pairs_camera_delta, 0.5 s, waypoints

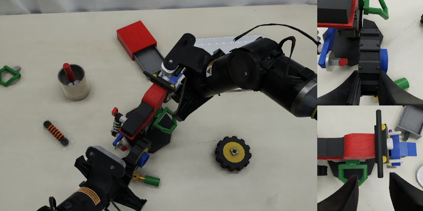R 49 -32 625, -40 14 91, 54 -76 36, 34. L -69 135 660, 42 -29 86, 83 50 -24, 21. Camera 737, 4 -47 -88

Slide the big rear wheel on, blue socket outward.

R: position x=+6 y=-4 z=+11 rotation rx=+0.4 ry=+1.5 rz=+1.5 grip=-1 | L: position x=-5 y=+0 z=-1 rotation rx=+0.3 ry=+0.3 rz=+1.3 grip=-21
